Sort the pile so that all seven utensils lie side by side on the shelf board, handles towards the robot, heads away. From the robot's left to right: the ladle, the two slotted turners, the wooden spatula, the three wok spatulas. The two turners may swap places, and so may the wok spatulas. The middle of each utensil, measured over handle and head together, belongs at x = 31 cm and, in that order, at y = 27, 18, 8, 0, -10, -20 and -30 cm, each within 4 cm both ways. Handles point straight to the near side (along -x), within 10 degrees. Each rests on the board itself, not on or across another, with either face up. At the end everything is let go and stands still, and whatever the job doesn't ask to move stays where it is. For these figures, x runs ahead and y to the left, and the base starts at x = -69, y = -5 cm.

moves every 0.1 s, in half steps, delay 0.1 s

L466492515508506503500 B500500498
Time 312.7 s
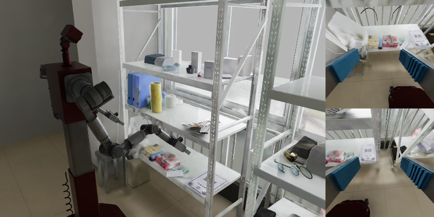C520 R537698595561568541558498418074e443656522 L412712739560568543558500419075e310659673 E500539

L431484528516512509500
L407480538521516516500
L400474540524520515500
L400470540525524516500
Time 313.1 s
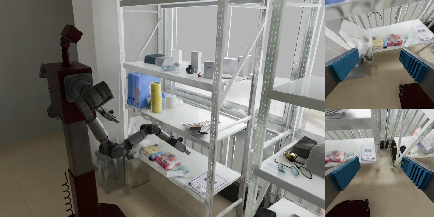C520 R537698595561568541557498418074e442656521 L399707746560566545550513414075e297655679 E500539

L403470537526526519500
L409466535526528519500
L412464532527530520500
L420460528529532521500
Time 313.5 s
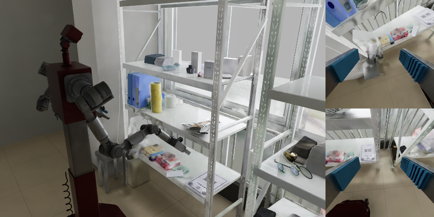C520 R537698595561568541557498418074e442656521 L379700754561564546530535411075e275642690 E500539

L427458525528534523500
L434458521529536524500
L440456517529538524500
L444454515531538525500
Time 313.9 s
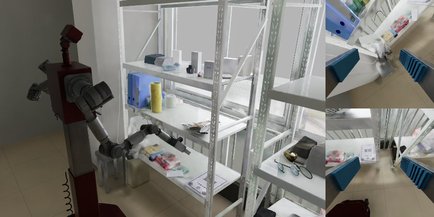C520 R537698595561568541557498418074e442656521 L365690759562564544500557418075e261621699 E500539

L450452513531536525500
L456452512531536528500
L460452510532536531500
L467452508532536531500
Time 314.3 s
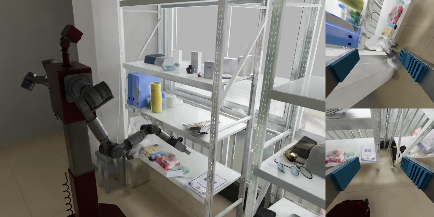C520 R537698595561568541558498418074e442656521 L355678763561566543468571437075e255601703 E500539

L471452509533534532500
L479454512534532535500
L485454514534530538500e514426521
L496460515533528539500e523444527
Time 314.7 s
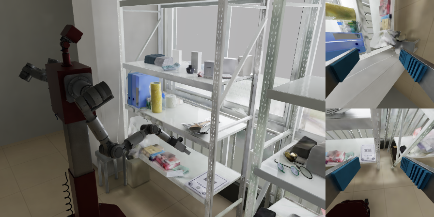C520 R537698595561568541558498418074e442656521 L350667765556569545438572468075e255585706 E500539

L503468520533526542500
L514474525532522544500
L523480530532520544500
L540484523528516543500
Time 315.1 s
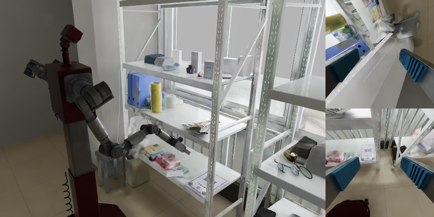C520 R537698595561568541558498418074e443656522 L352660770543572555414552498074e262583713 E500539

L551484518526514542500
L570478497516510535500
L578476479507504530500
L575472463501500518500
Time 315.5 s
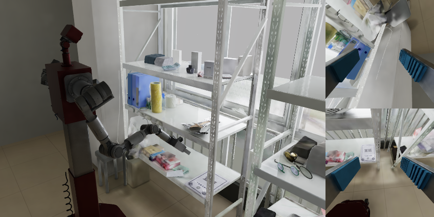C520 R537698595561568541558498418074e443656522 L363656771526574562404524512074e278600725 E500539

L562474457497498510500
L532486474496498505500
L510496493
hold
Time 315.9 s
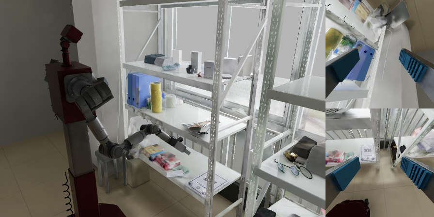C520 R537697594561568541557498418074e442656521 L375651765522576561402518512074e298607732 E500539

hold
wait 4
Le501504498
Le502510497
L501500498e502512497
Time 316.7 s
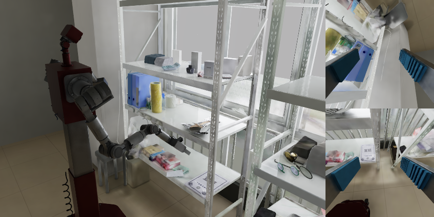C520 R537697595561568541557498418074e442656521 L374652765521576561402517511074e298608732 E500539

Le501508498
hold
hold
hold
hold
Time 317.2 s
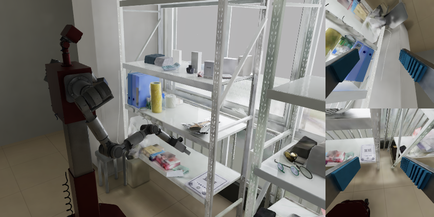C520 R537697595561568541557498418074e442656521 L374652765521576561402517511074e298609732 E500539

hold
hold
hold
R500516500e500514500 L500514500e497514500
R500528500e500528500 L498530499e497528500
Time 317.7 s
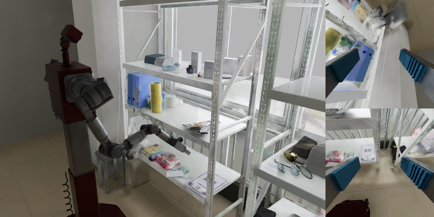C520 R537698595561568541557498418074e442657521 L374652765521576561402518511074e298610732 E500539

R500534500e500536500 L500536500e498536499
R500536500e500536500 L500536500e498536499
R500536500e500536500 L500536500e498536499
R500536500e500536500 L500536500e498536499
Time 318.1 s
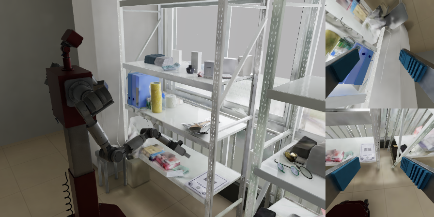C520 R537704595561568541557498418074e442663521 L374659765521576561402518511074e298616732 E500539

R500536500e500536500 L500536500e498536499
R500536500e500536500 L500534500e497536500
R500536500e500536500 L500536500e498536499
R500536500e500536500 L500536500e497536500
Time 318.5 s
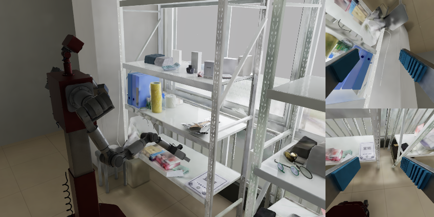C520 R537711595561568541557498418074e442670521 L374666765521576561402517511074e298623732 E500539

R501536498e500536500 L500536500e497536500
R500536500e500536500 L500536500e498536499
R500536500e500536500 L500536500e498536499
R500536500e500536500 L500536500e498536499
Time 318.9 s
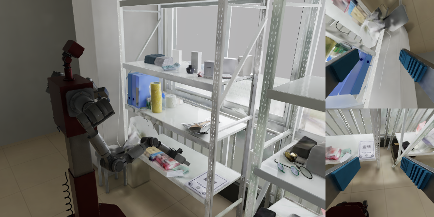C520 R537718595561568541557498418074e442677521 L374673765521576561402517511074e298630732 E500539

R500536500e500536500 L500536500e497536500
R500536500e500536500 L500534500e497536500
R500536500e500536500 L500534500e498536499
R500536500e500536500 L500536500e497536500
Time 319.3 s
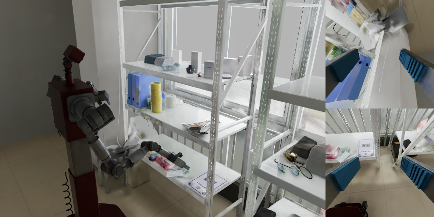C520 R537725595561568541557498418074e442684521 L374680765520576561402517511074e298637732 E500539

R500536500e500536500 L500536500e497536500
R500534500e500536500 L500536500e497536500
R500522500e500524500 L500524500e497524500
R500512500e500512500 L500512500e498512499
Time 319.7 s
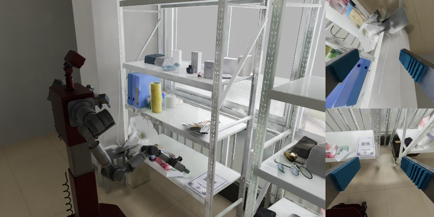C520 R537732594561568541557498418074e442691521 L374687765520576561402517511074e298643732 E500539

R500506500e500508500 L499504502e497506500
R500506500e501510498 L500506500e499506502
R500506500e501512498 L500506500e499506502
R500506500e500508500 L502504501e497506500
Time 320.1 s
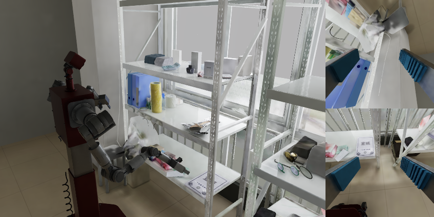C520 R537733595561568541557498418074e442692521 L374688765520576561402517511074e298645732 E500539

R500506500e500506500 L500506500e498506499
R500506500e500508500 L500506500e497506500
R498506499e500510500 L500506500e499506502
R500506500e501512498 L500504500e499506502
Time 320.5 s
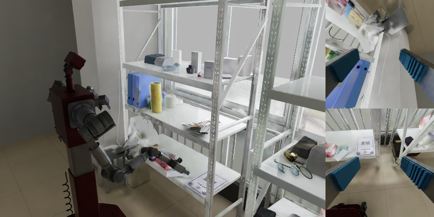C520 R537734595561568541558498418074e442693521 L374689765520576561402517511074e298646731 E500539

R500506500e501510498 L500506500e497508500
R500504500e500508500 L500506500e497506500
R500506500e500508500 L500506500e497506500
R500506500e503510500 L500506500e499506502
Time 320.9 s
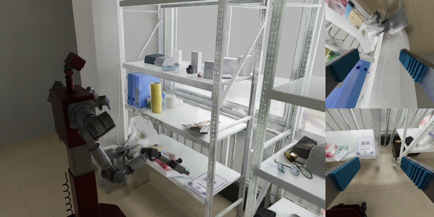C520 R537735595561568541558498418074e442694521 L374690765520576561402517511074e298647732 E500539

Re503510500 Le499504502
Re500506500 Le500504500
Re500502500 Le498502499
Re500502500 Le498500499
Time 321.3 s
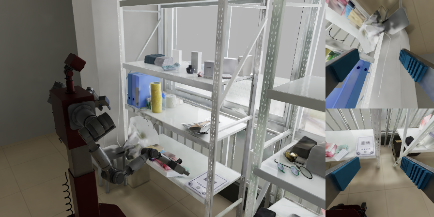C520 R537736595561567542558498418074e442695521 L374691765521576561402517511074e299648732 E500539

Re500502500 Le497500500
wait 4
B505498495
B510497490
B514496486
B517495485
B517494484
B517494484
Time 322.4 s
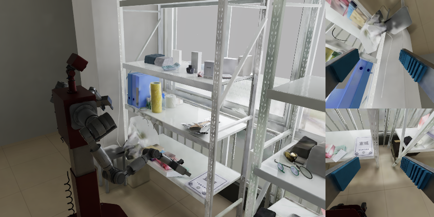C520 R540736593562567540556498417074e444695521 L381691766522576561402517513074e304648734 E500539

B517494484
B517494484
B518494483
B518494483
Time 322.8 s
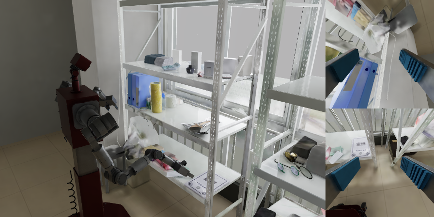C520 R545736588563567538553498415074e446695520 L393691767524576560403517517074e315648739 E500539

B518494483
B517494483
B517494484
B517494484
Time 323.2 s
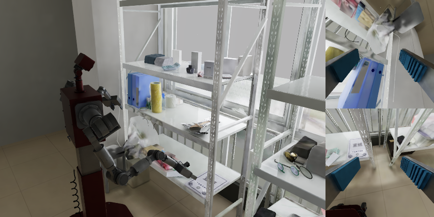C520 R549736584564567536550498413074e448695520 L402691768526576559404517520074e323648742 E500539

B517494484
B517494484
B517494483
B517494483
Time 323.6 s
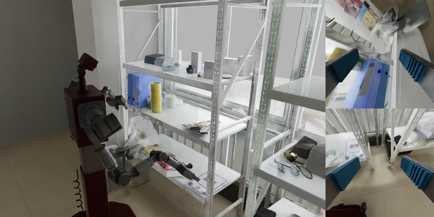C520 R553736580566567534547498412074e450695519 L412691768528576558404517523074e333648745 E500539

B518494483
B518494484
B518494484
B518494484
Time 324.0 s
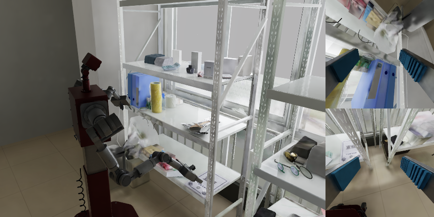C520 R557736575567567531544498410074e452695517 L423691769530576557405517526074e343648748 E500539

B517494484
B517494483
B517494483
B517494483
